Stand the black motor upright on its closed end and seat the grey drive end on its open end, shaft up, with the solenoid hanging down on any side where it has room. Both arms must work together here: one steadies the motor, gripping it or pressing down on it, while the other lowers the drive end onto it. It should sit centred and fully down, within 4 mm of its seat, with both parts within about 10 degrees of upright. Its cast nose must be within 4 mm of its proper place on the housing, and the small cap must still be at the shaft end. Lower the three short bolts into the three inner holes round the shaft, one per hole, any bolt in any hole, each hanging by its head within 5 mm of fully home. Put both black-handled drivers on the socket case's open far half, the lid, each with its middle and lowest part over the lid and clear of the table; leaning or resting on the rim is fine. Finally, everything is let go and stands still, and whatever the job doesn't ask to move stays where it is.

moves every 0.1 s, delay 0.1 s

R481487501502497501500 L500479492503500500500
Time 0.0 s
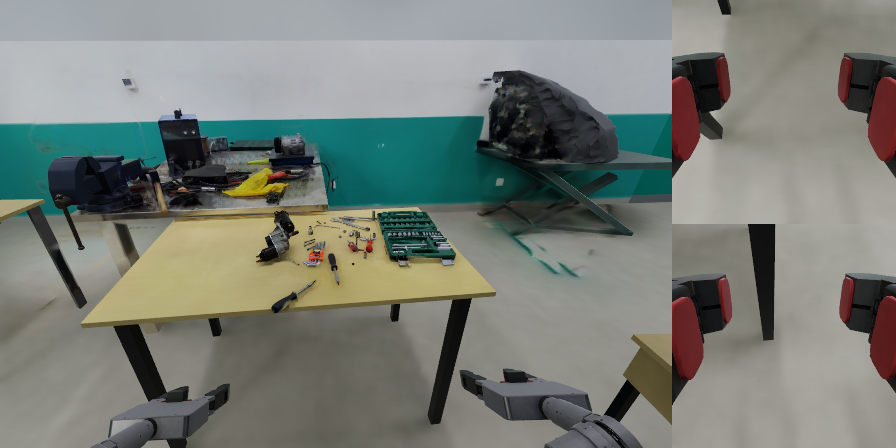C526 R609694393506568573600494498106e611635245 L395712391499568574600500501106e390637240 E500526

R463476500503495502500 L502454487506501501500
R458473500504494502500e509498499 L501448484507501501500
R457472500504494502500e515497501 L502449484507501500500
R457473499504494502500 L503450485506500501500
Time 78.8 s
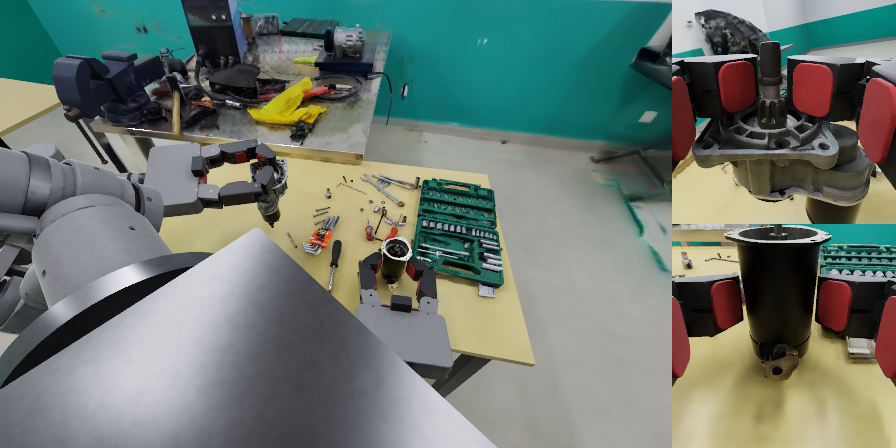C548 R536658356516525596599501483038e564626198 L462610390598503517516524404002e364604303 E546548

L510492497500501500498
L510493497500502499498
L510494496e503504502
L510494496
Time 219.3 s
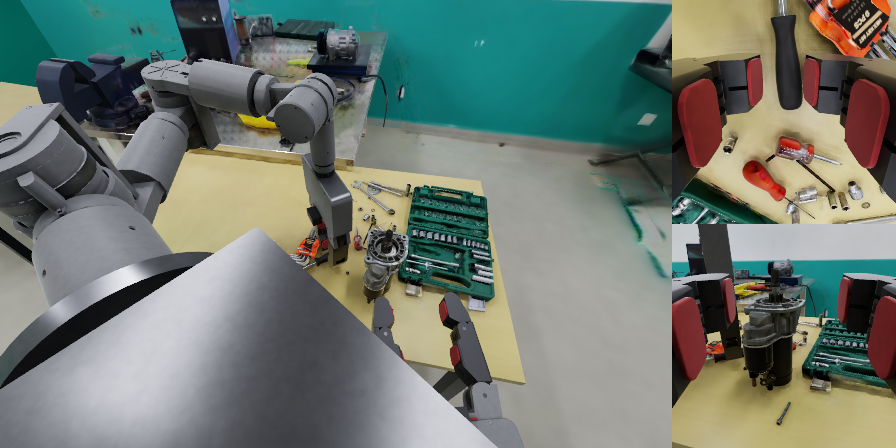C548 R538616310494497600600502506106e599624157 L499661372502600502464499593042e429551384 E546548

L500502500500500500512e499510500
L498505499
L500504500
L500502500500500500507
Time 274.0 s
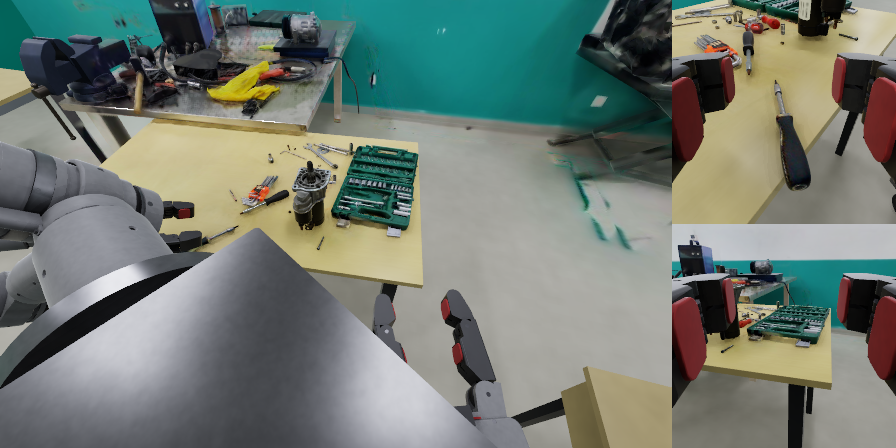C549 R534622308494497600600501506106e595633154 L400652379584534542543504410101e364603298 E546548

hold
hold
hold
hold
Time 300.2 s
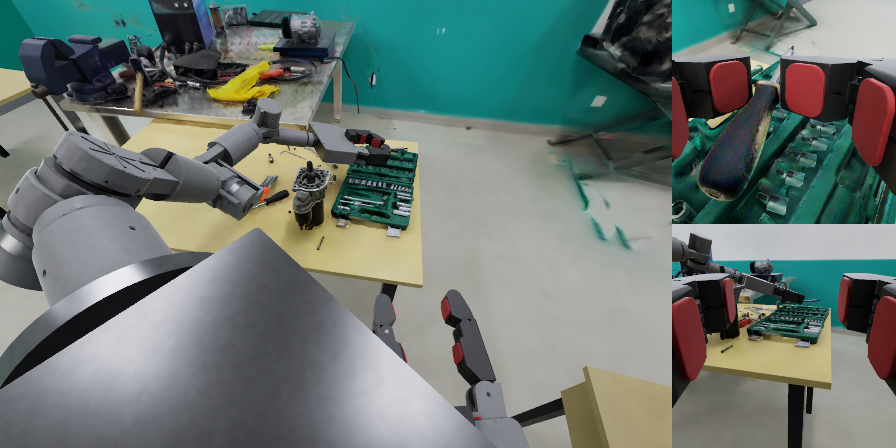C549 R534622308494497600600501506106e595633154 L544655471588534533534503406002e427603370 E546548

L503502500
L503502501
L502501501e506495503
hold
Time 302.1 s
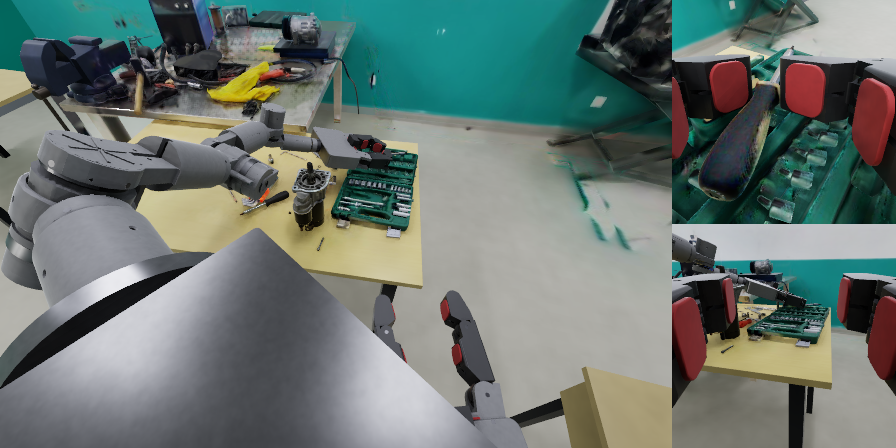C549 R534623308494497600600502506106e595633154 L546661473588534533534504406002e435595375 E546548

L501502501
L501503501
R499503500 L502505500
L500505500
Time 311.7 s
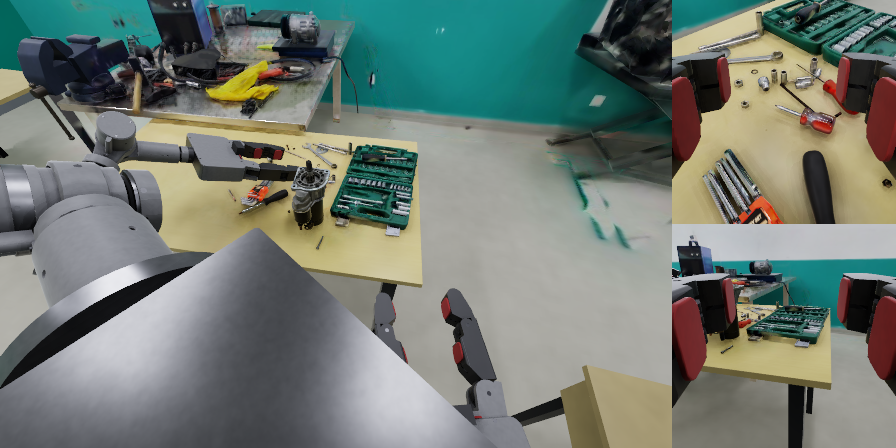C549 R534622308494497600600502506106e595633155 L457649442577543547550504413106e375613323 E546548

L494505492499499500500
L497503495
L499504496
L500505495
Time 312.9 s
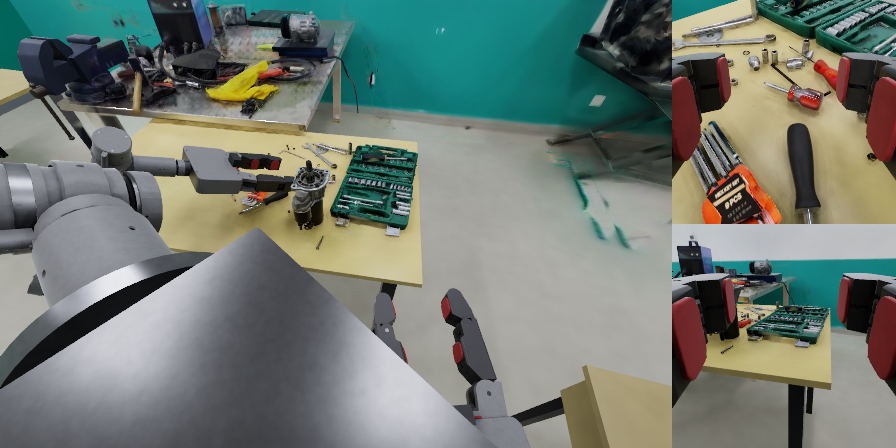C549 R534622308494497600600502506106e595633155 L455654436577543547551503414106e375615316 E546548

L500502498
L500502498
L501503497
L501503497
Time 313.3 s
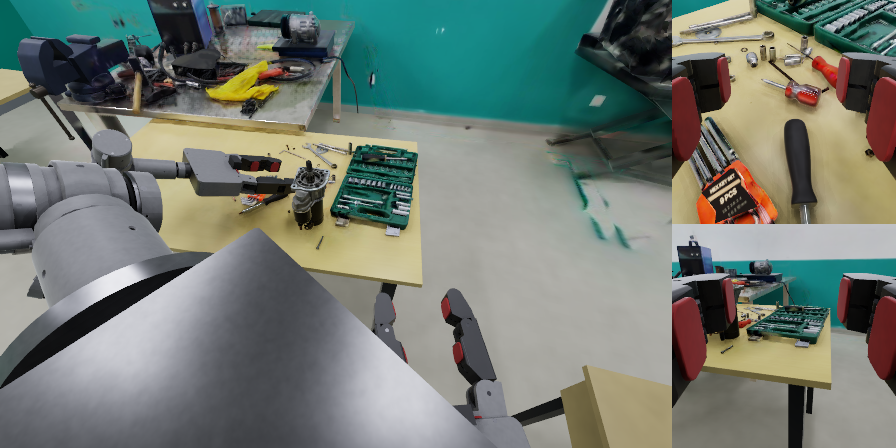C549 R534622308494497600600502506106e595633155 L455655435577543547551503414106e376616315 E546548

L500502498
L500502498
L500502498
L500503497
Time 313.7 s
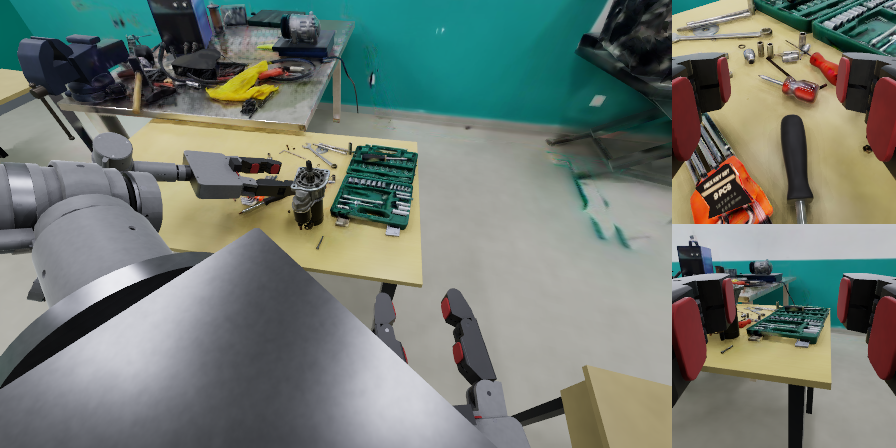C549 R534622308494497600600502506106e595633155 L455657434577543547551503414106e376617314 E546548

L501502498
hold
hold
hold
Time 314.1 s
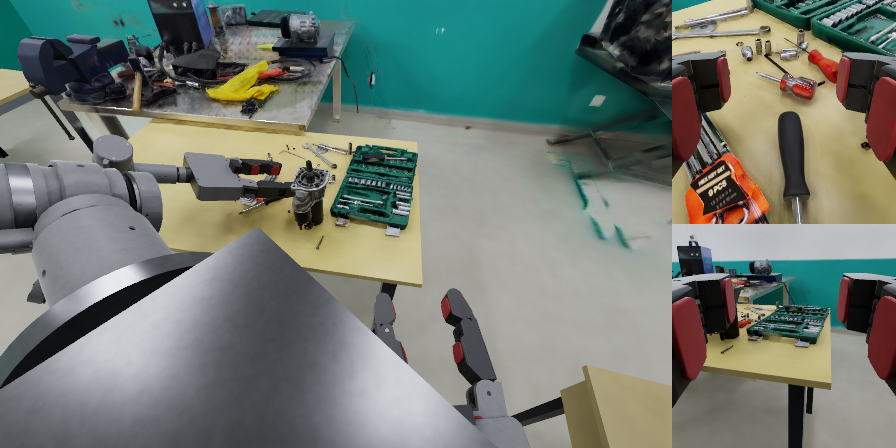C549 R534622308494497600600502506106e595633155 L455658433577543547551503414106e376617313 E546548

hold
L500501499501500500488
L499502499501501499488
L499503499
L500503499500501499505
L501503499
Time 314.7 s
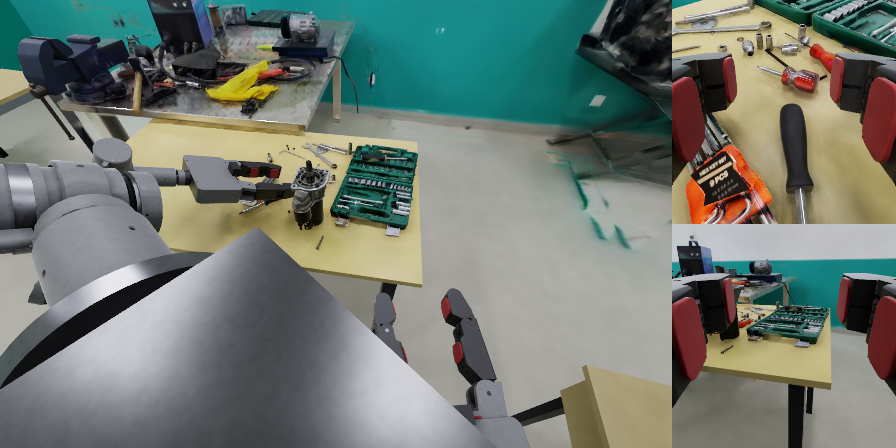C549 R534622308494497600600502506106e595633155 L454659433577543547551503414095e377617313 E546548

L500503498501500499489
L500503498501500499494
L500503499501501499516
L500503499
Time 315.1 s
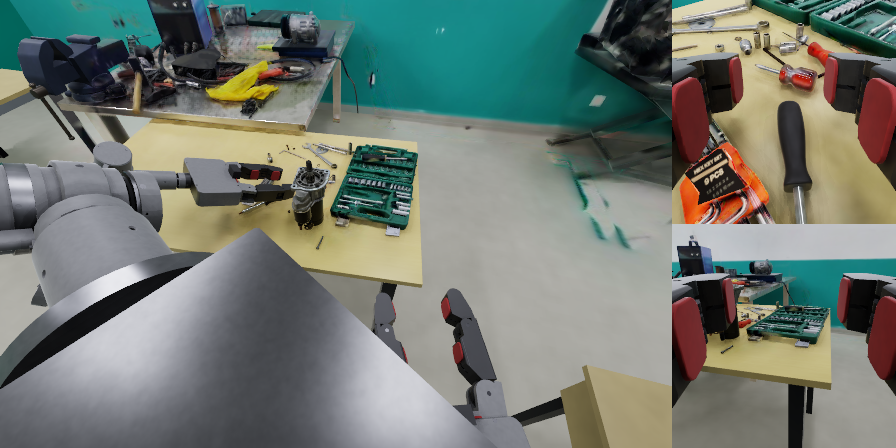C549 R534622308494497600600502506106e595633155 L454661433578541547550504414081e378618312 E546548

L500503499
L500503499501501499494
L500503498501501499486
L500503498
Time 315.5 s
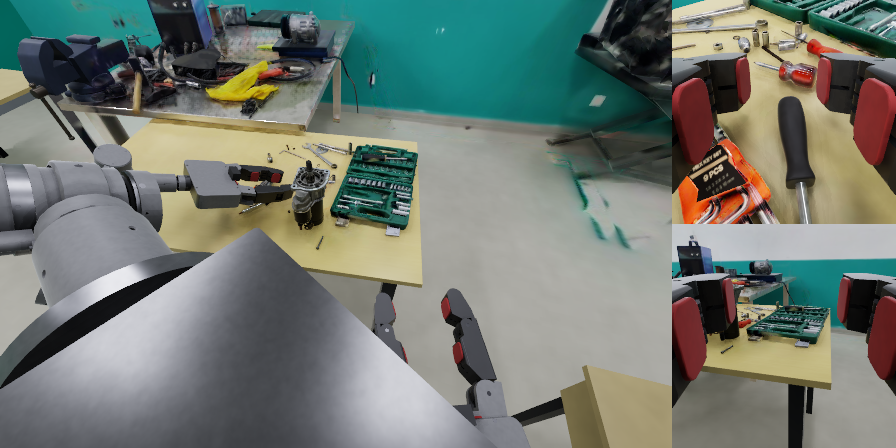C549 R534622308494497600600502506106e595633155 L454662433579540547549504413065e378619313 E546548

L500503499500501499510
L500503499
L500503498501500499488
L500503499501500499494
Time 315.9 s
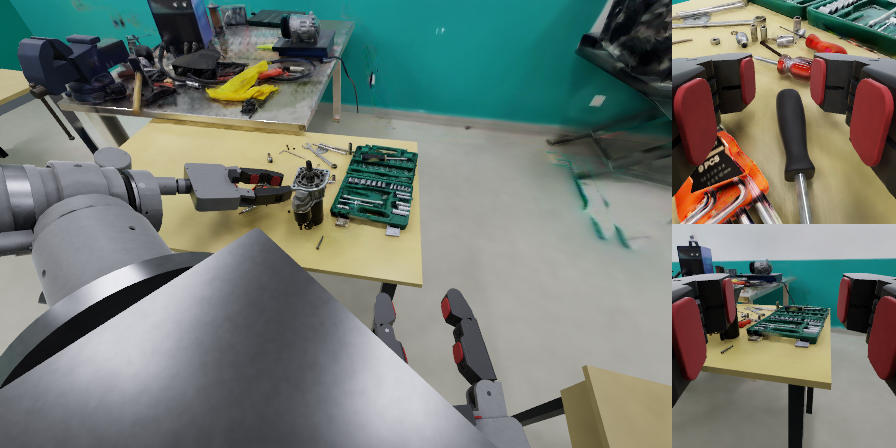C549 R534622308494497600600502506106e595633155 L454664432580539546549504413051e379619313 E546548

L500503499501501499517
L500503499
L500503499501501499506
L500503499
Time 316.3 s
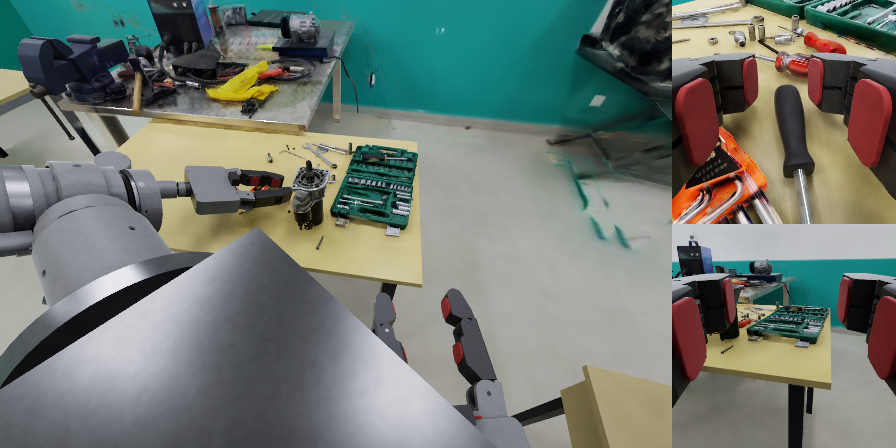C549 R534622308494497600600502506106e595633155 L454665431581538546548504412059e380620314 E546548

L501503499500500499494
L501503499
L500503499500500500507
L500503500
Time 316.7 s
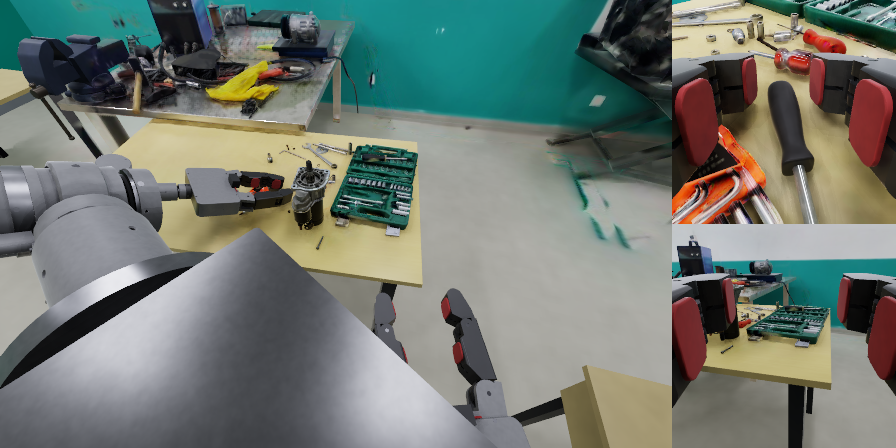C549 R534622308494497600600502506106e595633155 L454667431581537546548504412058e380620314 E546548

L500502500
L500503499
L500503500500500500507
L501502500
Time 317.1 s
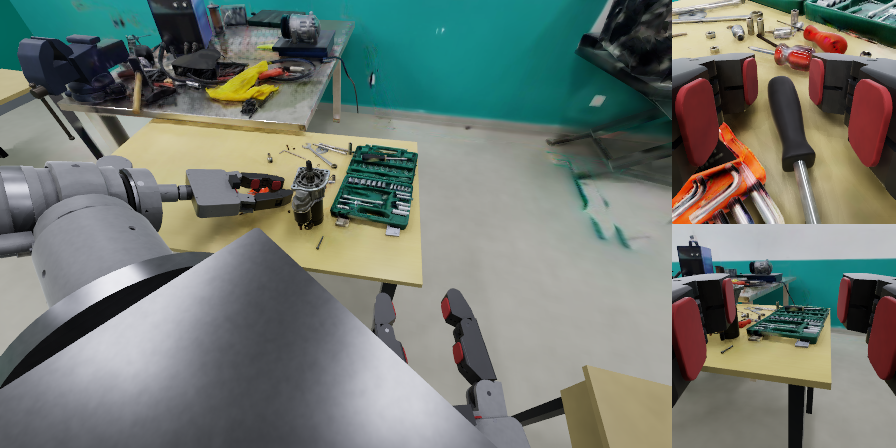C549 R534622308494497600600502506106e595633155 L454668431581537546548504412056e381620314 E546548

L501501499500500500460
L500500500501500500460
L500501500500500500483
hold
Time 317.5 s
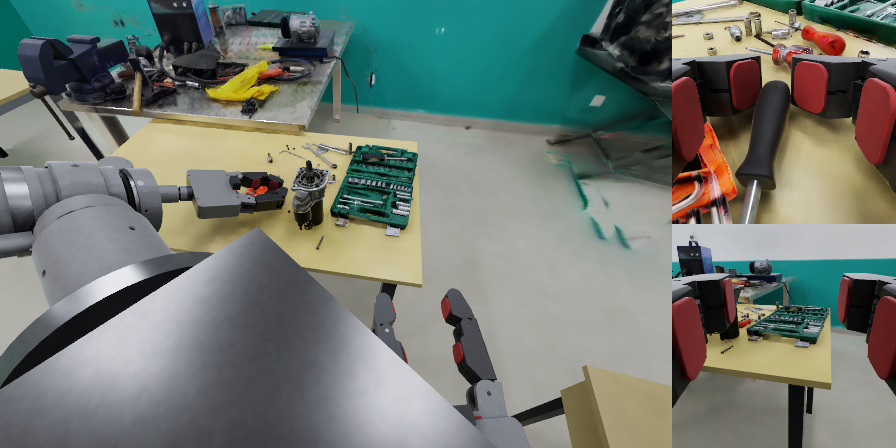C549 R534622308494497600600502506106e595633155 L454668431581537545547505412003e381621314 E546548

hold
hold
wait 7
L501488499
L501476499
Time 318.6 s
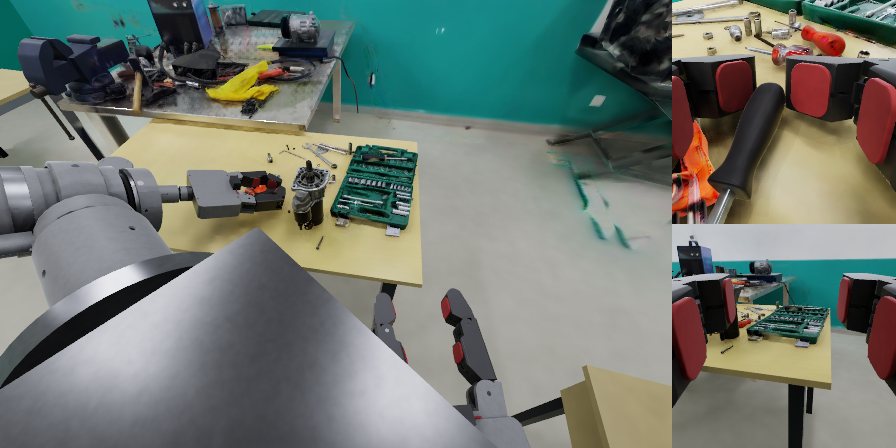C549 R534622308494497600600502506106e595633155 L455668431581537545547504412002e381620314 E546548

L505472507
L508471516
L513472527
L517472535
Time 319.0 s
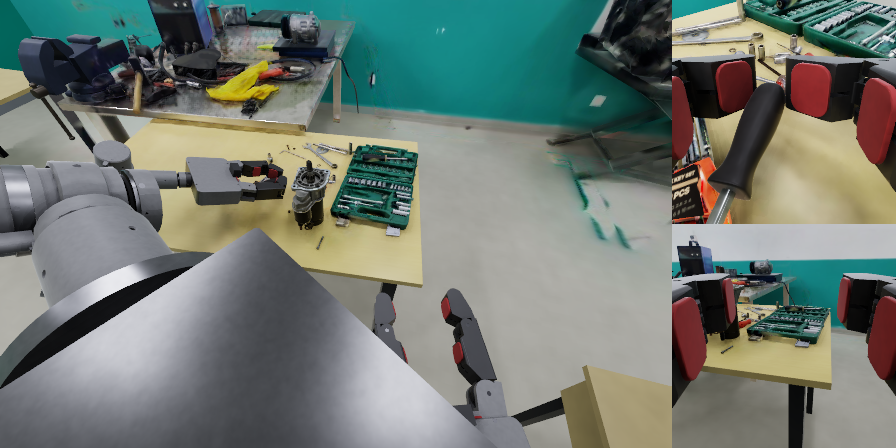C549 R534622308494497600600502506106e595633155 L457657435581537545547503412002e378618317 E546548

L514481526
L512490512501501501498
L511493508
L511495508500502500498
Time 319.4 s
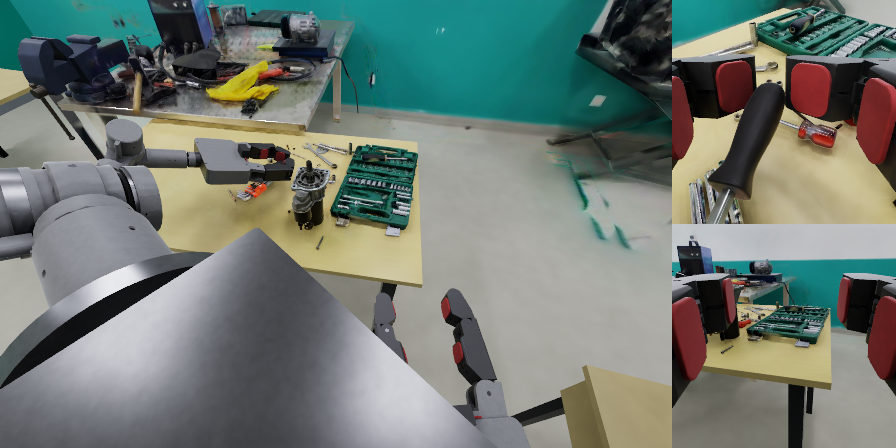C549 R534622308494497600600502506106e595633155 L463650444581537545547504412002e378615327 E546548

L511494508
L511493508
L509494507501501501498
L510495506501502501498
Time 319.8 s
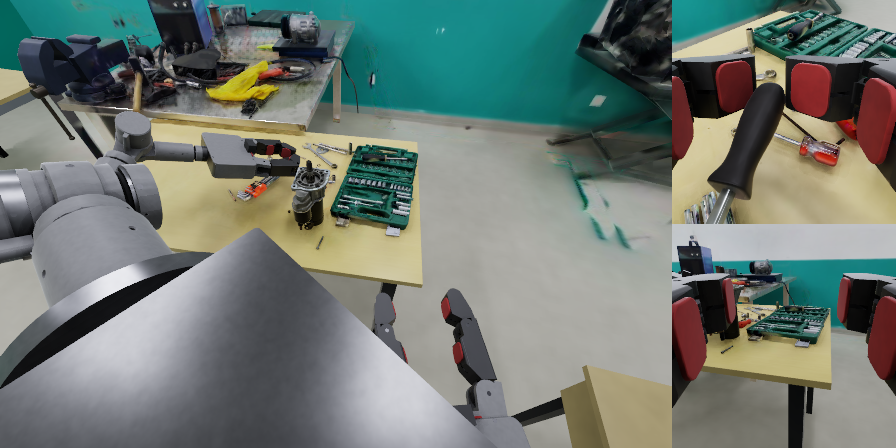C549 R534622308494497600600502506106e595633155 L467648448582538543545503411002e379613332 E546548

L513497504500503501498
L513497504
L513496504500502501498
L513496505
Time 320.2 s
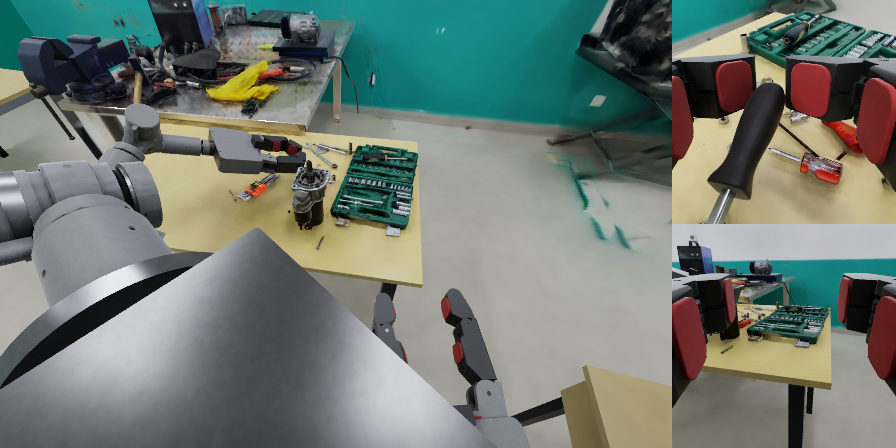C549 R534622308494497600600502506106e595633155 L472647449583539540542503410002e379611336 E546548

L514497505501502501498
L514497504500503501498
L512496503
L511497503501502500498
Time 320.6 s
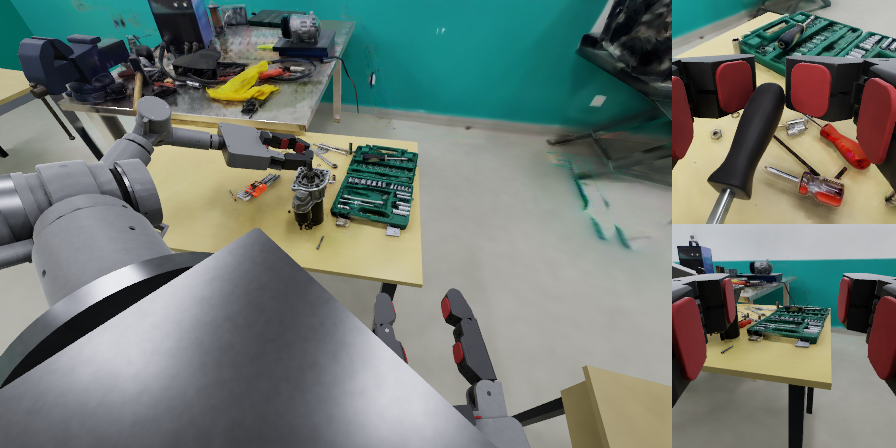C549 R534622308494497600600502506106e595633155 L478647451583541537540503408002e381609342 E546548

L513498503501503500498
L514497503
L514496504500502501498
L514498504
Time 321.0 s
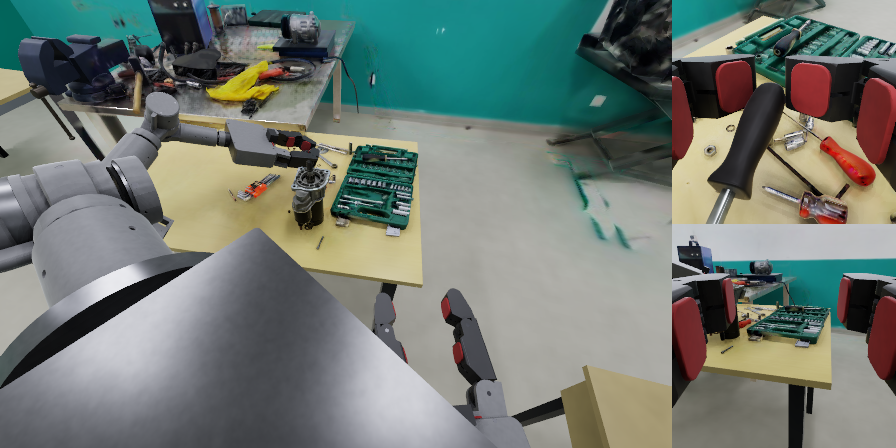C549 R534622308494497600600502506106e595633155 L483646453584541535537503407002e382607346 E546548

L514497504500502501498
L513497504500503501498
L513496503
L514497502501502501498
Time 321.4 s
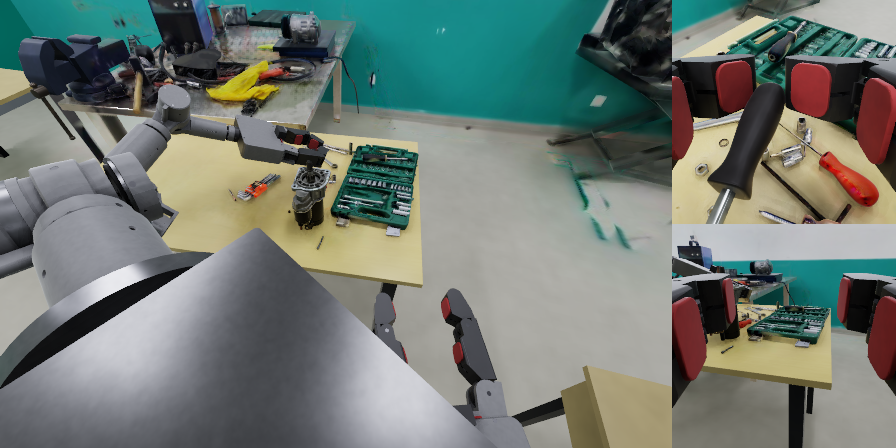C549 R534622308494497600600502506106e595633155 L489646454585542532534503406002e384604351 E546548

L514498503501503501498
L514498503
L514498502500502500498
L514498503500502501498
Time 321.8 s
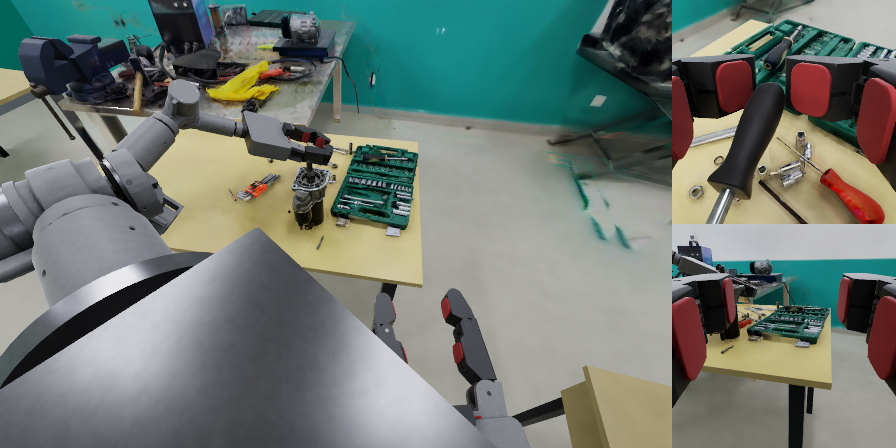C549 R534622308494497600600502506106e595633155 L495645456585543530531503405002e387602355 E546548

L514497503500503501498
L514497503
L515496502501502500498
L514498502
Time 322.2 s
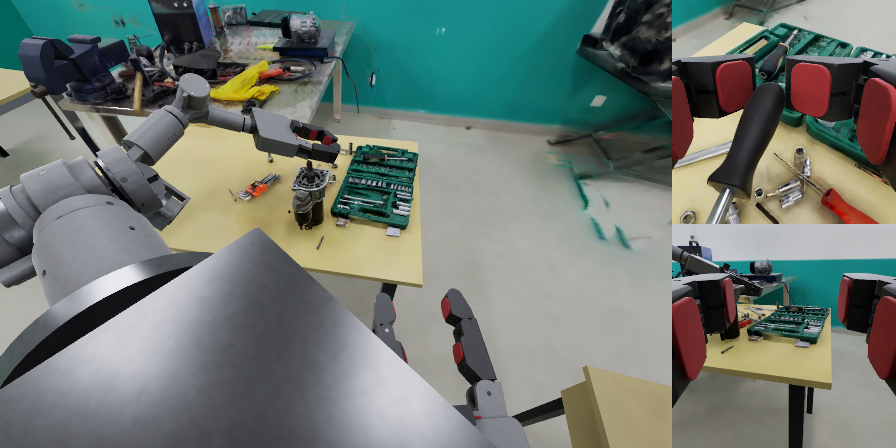C549 R534622308494497600600502506106e595633155 L500644457586544527529503404002e390599360 E546548

L514498502500502501498
L514498502
L514499502501502500498
L514498502
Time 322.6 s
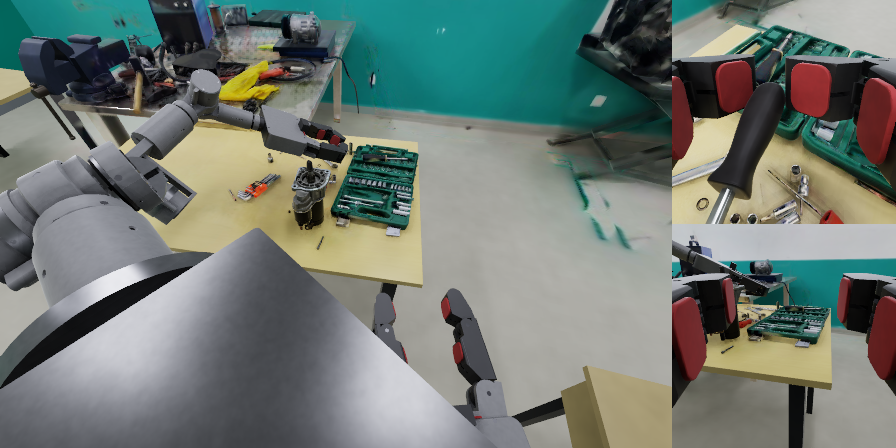C549 R534622308494497600600502506106e595633155 L506645457586545525526503404002e393597364 E546548

L514498501500501500498
L514499501500502501498
L512498501
L512499501
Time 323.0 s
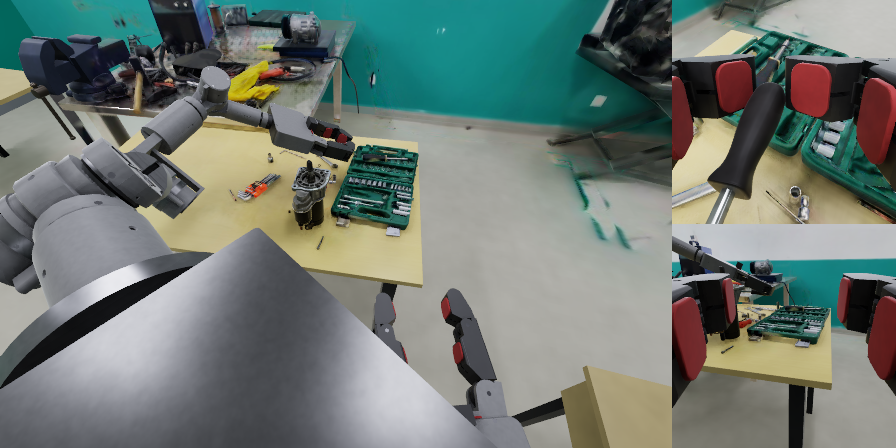C549 R534622308494497600600502506106e595633155 L512644458586545523524503403002e397596367 E546548

L514499500
L514499500
L514500500
L515499501
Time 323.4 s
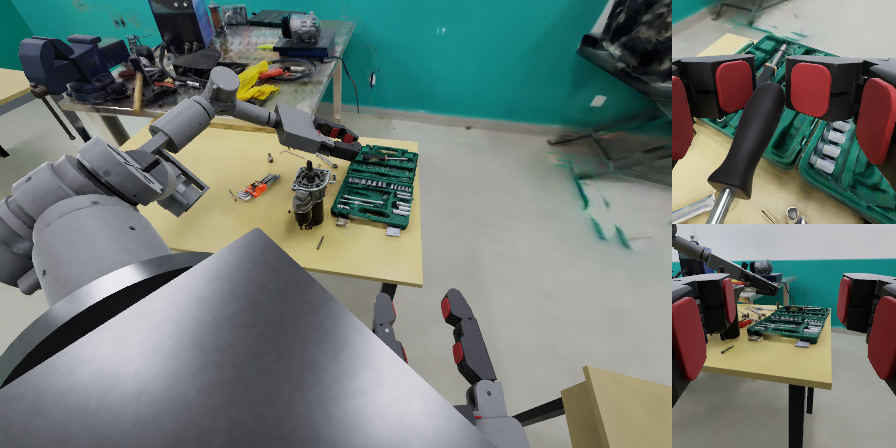C549 R534622308494497600600502506106e595633155 L517644459586545523524503403002e399596368 E546548

L514500501
L514500500
L509499500
L509499500
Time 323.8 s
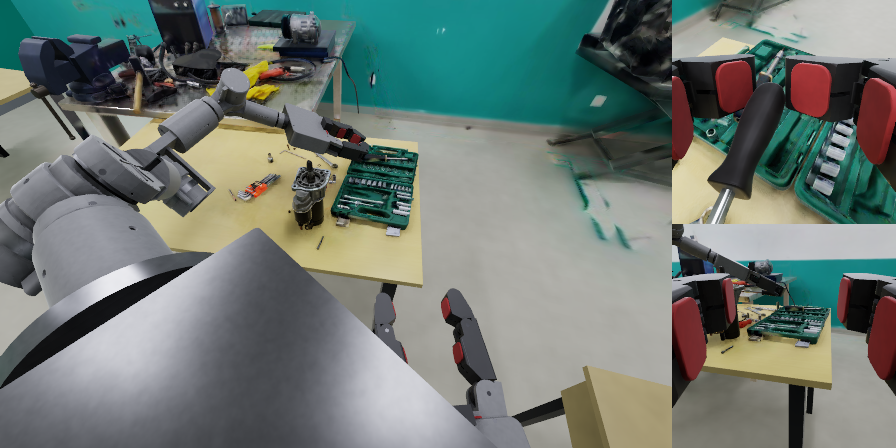C549 R534622308494497600600502506106e595633155 L523645459586545523524503403002e403596369 E546548

L513500500
L515500499
L514500499
L514501499
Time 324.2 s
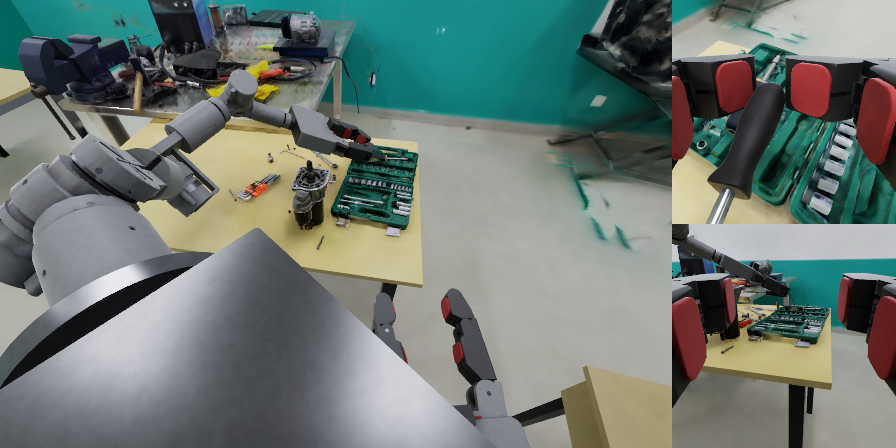C549 R534622308494497600600502506106e595633155 L528645459586545523524503403002e405597370 E546548

L514501499
L514500500
L510499500
L510500499
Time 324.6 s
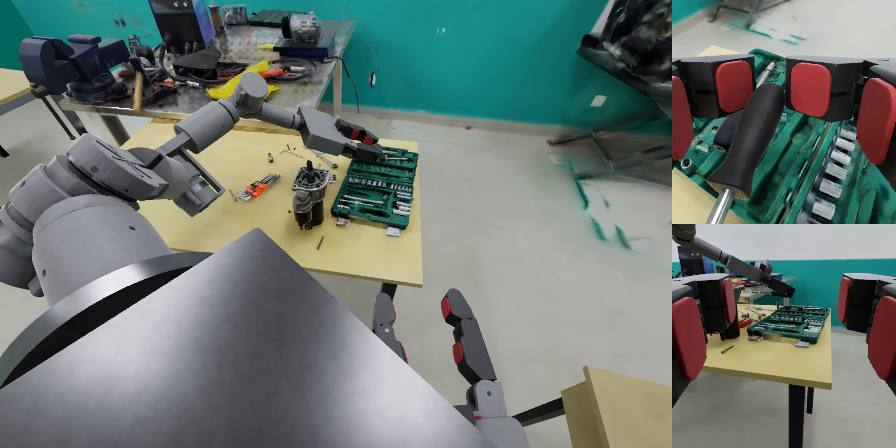C549 R534622308494497600600502506106e595633155 L534646458586545523524503403002e408597371 E546548

L513501499
L514500500
L514500500
L514500499
